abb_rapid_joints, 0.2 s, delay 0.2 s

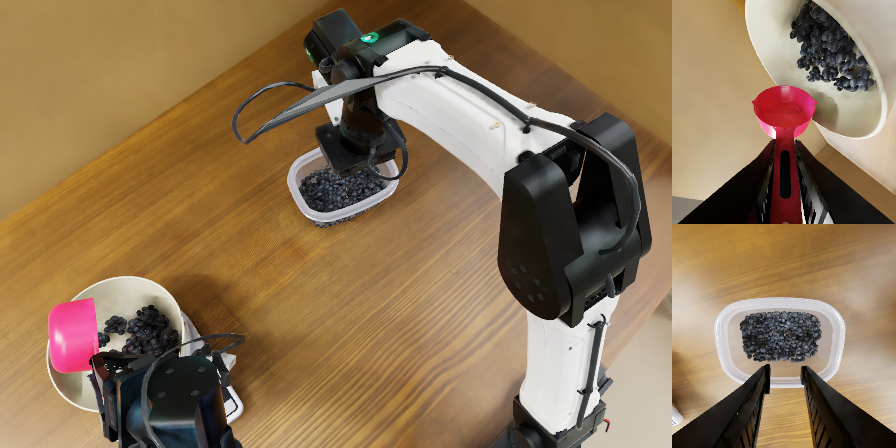R joints -10 116 96 -62 0 7, 417 -325 115, 16 -3 -99, -28 -96 -2, 28. L joints -41 96 48 15 -50 103, 392 78 166, 91 22 -36, -42 57 -71, 19. Camera 145 -44 745, 32 -29 -90, -68 -74 0
T_ROB_R: MoveAbsJ [-10.0,115.5,96.4,-61.9,0.2,6.7], vmax, fine, tool0;
T_ROB_R: g_MoveTo 28.0;
T_ROB_L: MoveAbsJ [-41.2,96.0,47.5,14.8,-49.9,103.4], vmax, fine, tool0;
T_ROB_L: g_MoveTo 18.6;

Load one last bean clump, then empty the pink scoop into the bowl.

T_ROB_R: g_MoveTo 28.4;
T_ROB_L: MoveAbsJ [-41.6,97.4,47.2,14.6,-49.4,105.3], vmax, fine, tool0;
T_ROB_L: g_MoveTo 0.0;
